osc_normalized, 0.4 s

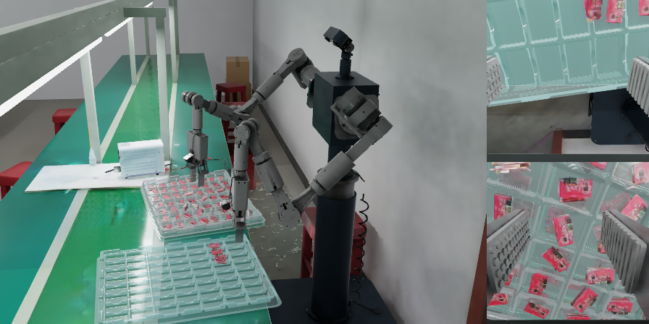R 501 -69 90, 4 2 -100, 51 -86 0, 49. L 387 428 113, 4 -2 -100, 0 -100 2, 81. Camera 510 1775 841, -10 -93 -34, -99 10 0

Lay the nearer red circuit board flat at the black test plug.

[0.041, 0.298, -0.205, -0.005, -0.010, 0.070, -0.14, 0.000, 0.000, 0.000, 0.000, 0.000, 0.000, -1.00]
